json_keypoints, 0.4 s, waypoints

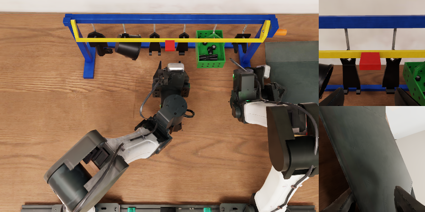R 390 -367 79, 38 -86 -34, -27 -46 85, 40. L 411 -1 212, 100 0 -6, 0 -100 0, 50. Camera 42 35 898, 34 -1 -94, 0 -100 0
{"right": {"points": [344.2, -263.4, 120.0, 398.0, -353.0, 53.9, 381.6, -380.2, 104.6]}, "left": {"points": [290.8, -0.6, 219.2, 410.5, -35.8, 212.6, 410.6, 34.2, 212.4]}}

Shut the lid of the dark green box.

{"right": {"points": [339.4, -260.8, 184.5, 399.9, -353.6, 129.7, 354.5, -380.5, 157.4]}, "left": {"points": [291.0, -0.5, 219.3, 410.7, -36.0, 212.6, 410.8, 34.5, 212.4]}}
